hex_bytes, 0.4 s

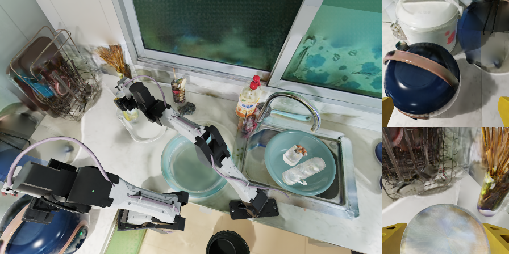R -306 759 590, -74 32 59, 62 0 78, 62. L -400 577 131, -80 60 11, 13 0 99, 94. Camera 972, -1 87 49, 100 1 0

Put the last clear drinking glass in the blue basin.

8697FE7DF81783F7F8C63800800800800800800000
